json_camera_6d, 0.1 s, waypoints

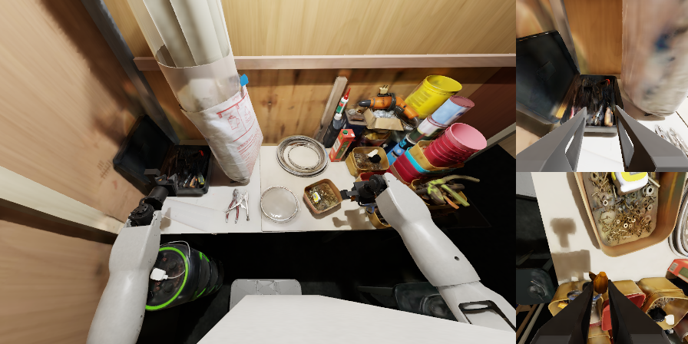R 479 126 806, 5 41 91, -12 -90 42, 22. L -385 21 716, -3 -61 79, 100 -2 2, 44. Base. Head 0 56. Camera 872, 0 -56 -83
{"right": {"position": [0.479, 0.126, 0.806], "rotation": [-0.992, 0.130, -0.008, -0.121, -0.901, 0.417], "gripper": 0.022}, "left": {"position": [-0.385, 0.021, 0.716], "rotation": [-0.009, -0.789, -0.614, 1.000, -0.024, 0.016], "gripper": 0.044}, "base": [0.000, 0.000, 0.000], "head": [0.000, 0.974]}

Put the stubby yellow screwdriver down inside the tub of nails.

{"right": {"position": [0.443, 0.115, 0.816], "rotation": [-0.991, 0.134, 0.012, -0.115, -0.886, 0.448], "gripper": 0.000}, "left": {"position": [-0.386, 0.021, 0.716], "rotation": [-0.008, -0.785, -0.620, 1.000, -0.023, 0.016], "gripper": 0.045}, "base": [0.000, 0.000, 0.001], "head": [0.000, 0.958]}
